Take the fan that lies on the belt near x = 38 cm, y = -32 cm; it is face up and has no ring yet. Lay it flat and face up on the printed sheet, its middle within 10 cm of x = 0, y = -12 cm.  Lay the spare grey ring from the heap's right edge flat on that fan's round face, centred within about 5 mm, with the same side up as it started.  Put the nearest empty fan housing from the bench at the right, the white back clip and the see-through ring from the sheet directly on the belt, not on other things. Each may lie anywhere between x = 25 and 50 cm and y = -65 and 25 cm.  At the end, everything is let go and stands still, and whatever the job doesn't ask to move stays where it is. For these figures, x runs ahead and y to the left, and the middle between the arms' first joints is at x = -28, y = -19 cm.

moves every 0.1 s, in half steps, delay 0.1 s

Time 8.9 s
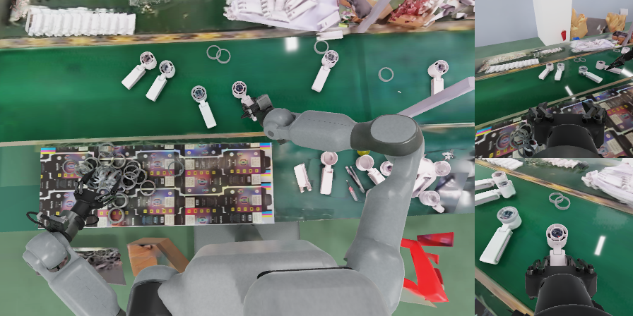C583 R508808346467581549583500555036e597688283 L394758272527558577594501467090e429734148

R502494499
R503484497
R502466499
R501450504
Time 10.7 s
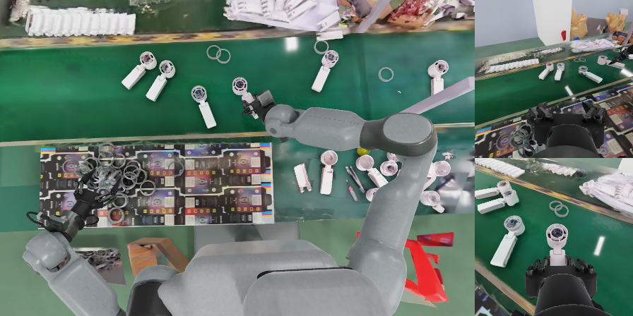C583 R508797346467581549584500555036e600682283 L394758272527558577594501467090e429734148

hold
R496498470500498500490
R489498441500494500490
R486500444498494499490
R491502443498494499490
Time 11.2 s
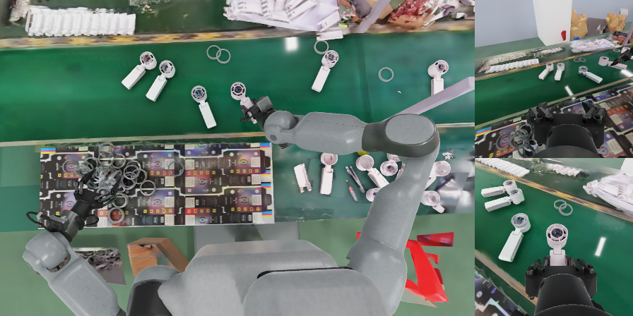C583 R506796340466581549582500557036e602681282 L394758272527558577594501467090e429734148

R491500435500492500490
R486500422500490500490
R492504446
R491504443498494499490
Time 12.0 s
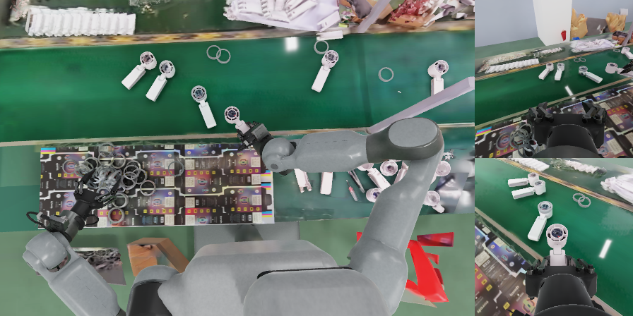C583 R502795316462581546577500564036e604682281 L394758272527558577594501467090e429734148

R491502435500492500490
R486504417498490499490
R489504441498494499490
R489504441498494499490
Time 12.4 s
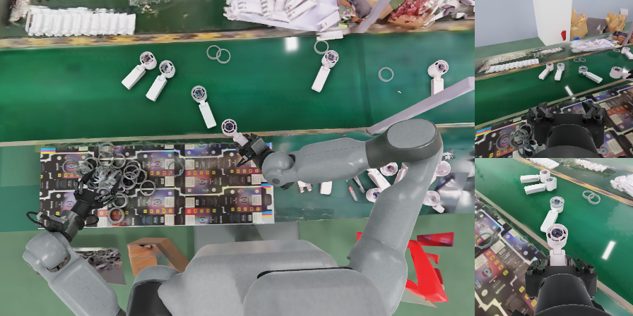C583 R500795306460581544574500567036e604684280 L394758272527558577594501467090e429734148

R488502432500492500490
R482502414498490501490
R488504439498494501490
R489512441498494499490
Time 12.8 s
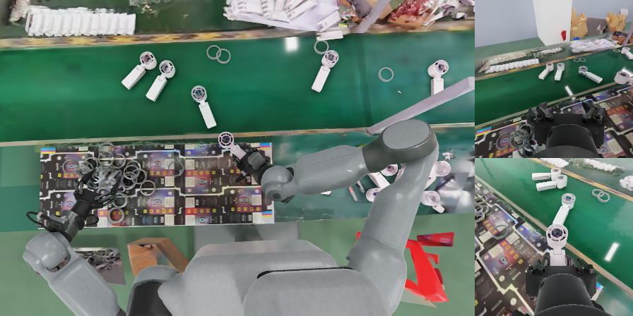C583 R497794293458580542571500571036e603686281 L394758272527558577594501467090e429734148

R488520437498492499490
R485524425496490499490
R492518452
R493522465
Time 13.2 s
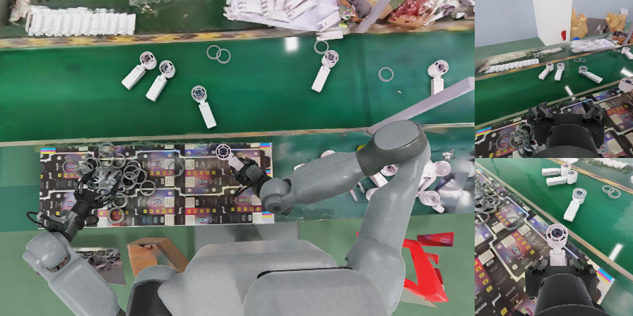C583 R495797283457581540568500574036e600690281 L394758272527558577594501467090e429734148

R495528474
R497534474
R499528481
R500522484
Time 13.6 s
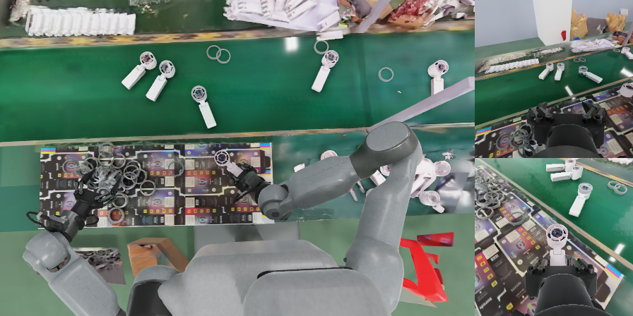C583 R494801279456581539567500574036e598694281 L394758272527558577594501467090e429734148

R501520488
R500518492
R500518494
R500516492
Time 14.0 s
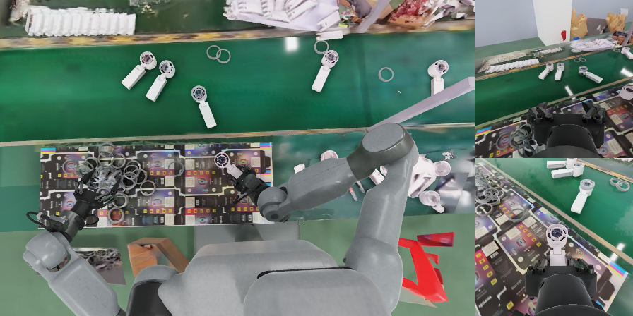C583 R494804277457581539567500574036e597697281 L394758272527558577594501467090e429734148

R500516492
R500516492
R500512494
R502508494500500500527
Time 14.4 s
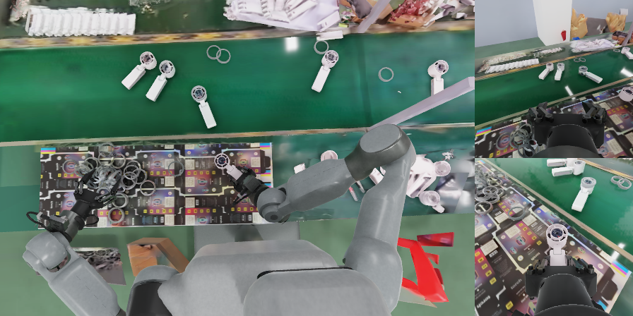C583 R494806277457581539567500574036e596698280 L394758272527558577594501467090e429734148

R501504496500500500527
R503506497500500500522
R504506495498500499506
R504506495
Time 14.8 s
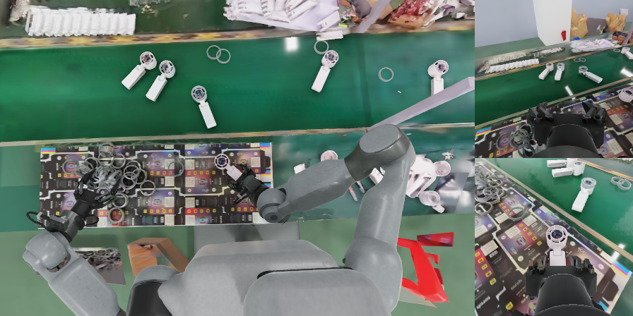C583 R493806277456581540567500574061e596699280 L394758272527558577594501467090e429734148

R503506497
R503506497
R503504497
R502504499
R502504499
R502504499
R502504499
R502504499
R502504499
R501504498
R501504496
hold
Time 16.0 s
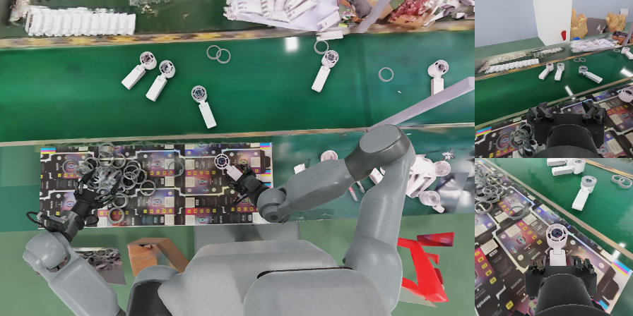C583 R494806276456581539567500574061e596699280 L394758272527558577594501467090e429734148

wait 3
R500474500
R500448500
R520428501500504500509
R546428500498508499509
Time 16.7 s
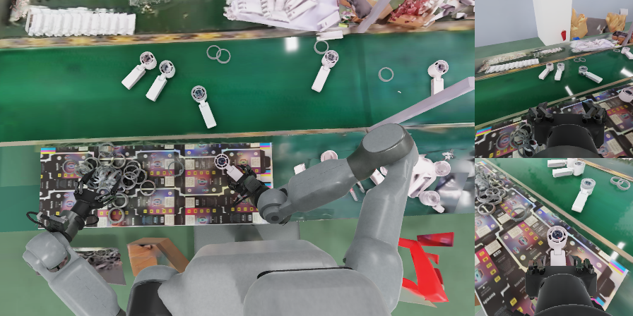C583 R495801275457582539568500574062e598696280 L394758272527558577594501467090e429734148

R566458500496514499506
R574486502496518499500
R578504497495518496500
R576508494493516496500
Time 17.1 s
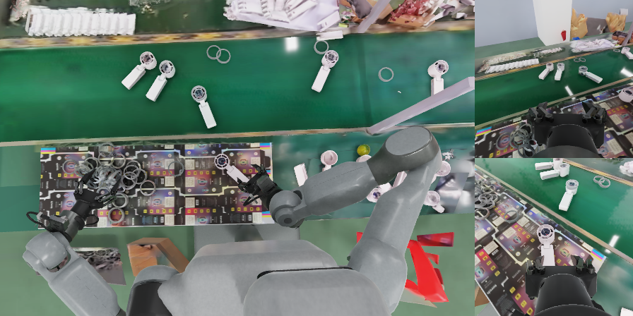C583 R507794275462583541574501567069e609691276 L394758272527558577594501467090e429734148

R576508494493518496500
R576506496495518496500
R576506494495518496500
R578506495495518496500
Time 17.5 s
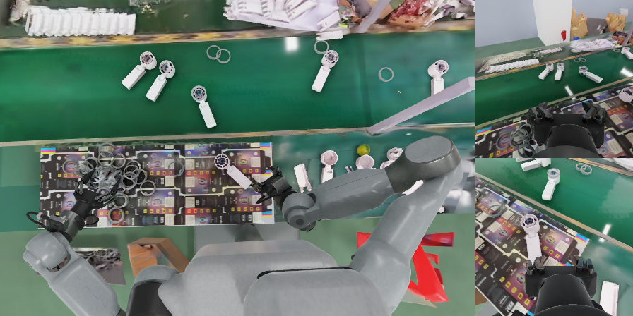C583 R521796274469586541581502558069e619688269 L394758272527558577594501467090e429734148

R576506496495518496500
R576506496493518496500
R576506494493518496500
R576504496495518496500
